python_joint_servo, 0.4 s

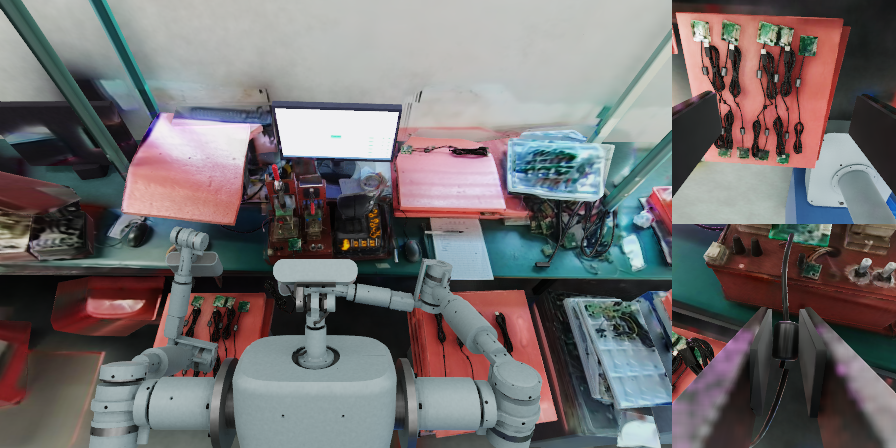R joints 7 100 9 -79 8 77 68, 512 103 128, 67 21 -71, 30 -96 -1, 16. L joints -154 -88 102 -113 -7 132 -16, 446 415 150, -1 2 -100, 1 -100 -2, 88. Camera -121 -42 1389, 55 0 -84, 0 -100 0
right.servo_j([0.122, 1.740, 0.155, -1.374, 0.146, 1.351, 1.194])
right.gripper.move(0.016)
left.servo_j([-2.693, -1.539, 1.786, -1.974, -0.114, 2.296, -0.286])
left.gripper.move(0.088)

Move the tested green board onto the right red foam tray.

right.servo_j([0.081, 1.483, 0.128, -1.748, 0.145, 1.503, 1.268])
right.gripper.move(0.000)
